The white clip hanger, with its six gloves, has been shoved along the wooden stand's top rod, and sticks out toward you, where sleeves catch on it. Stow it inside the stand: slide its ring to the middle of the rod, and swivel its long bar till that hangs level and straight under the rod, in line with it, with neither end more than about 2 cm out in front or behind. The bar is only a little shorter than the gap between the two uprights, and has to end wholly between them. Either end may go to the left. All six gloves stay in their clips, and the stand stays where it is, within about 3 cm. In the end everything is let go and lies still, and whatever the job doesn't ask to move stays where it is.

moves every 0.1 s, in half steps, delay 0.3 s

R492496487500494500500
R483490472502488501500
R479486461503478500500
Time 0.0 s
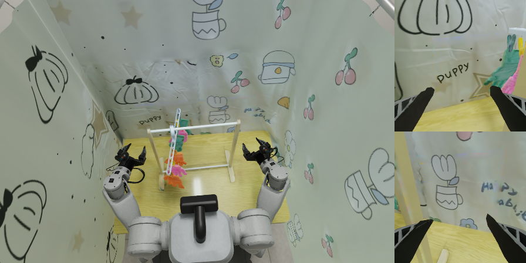C557 R562770409468529590594502533082e557794288 L415765403520525595598500479083e434794285

R473486457503470500500
R476488459503468500494
R475488463502466501494
R474488468500466500494
R472488471501464498500
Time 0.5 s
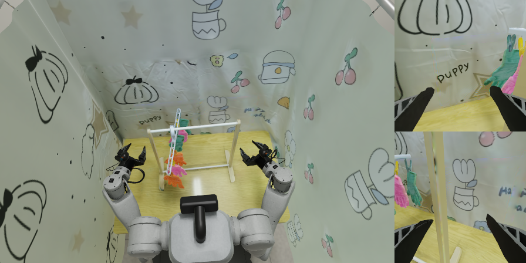C557 R556766400450526583586502551081e562793285 L415765403520525595598500479083e434794285

R468486476502464501500e568472504
R464488478502464501500e570468503
R460494477500464500494
R451488478500464503494
R443482482503466502494e548472526
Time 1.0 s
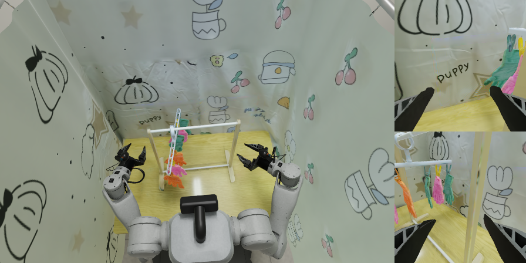C557 R547762392425524562564501577075e576788287 L415765403520525595598500479083e434794285

R436480484503466502500e549466528
R463496492498482499500
R460492500499492502494
R443482499502494504494e509492512
R432478496503492502500e510492513
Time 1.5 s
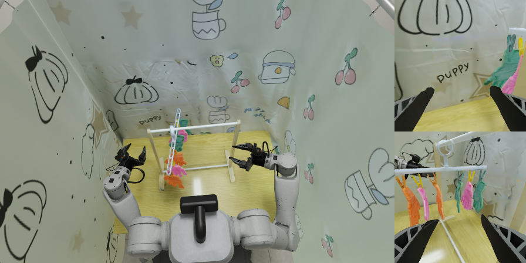C557 R533758386410521537538501592067e587781292 L415765403520525595598500479083e434794285

R432484496502494501495
R430480502502500504495
R428478506
R454486501
R456484505503500502500
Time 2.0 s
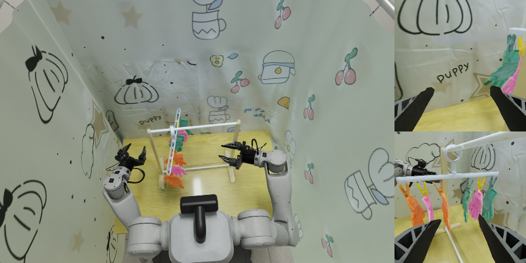C557 R519754387408519534534501594059e587781296 L415765403520525595598500479083e434794285

R442484514503506502500
R427478510502504504500
R455484503
R457486507503502502493e488502519
R442484516503506502493e479504524
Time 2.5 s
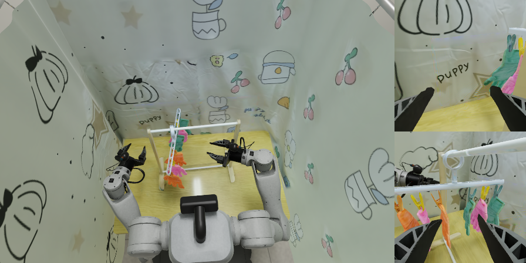C557 R504750389408516537537501593057e580785302 L415765403520525595598500479083e434794285

R429480511503504502500
R455486506
R457486507500502503500
R448486518500506503500
R445484513
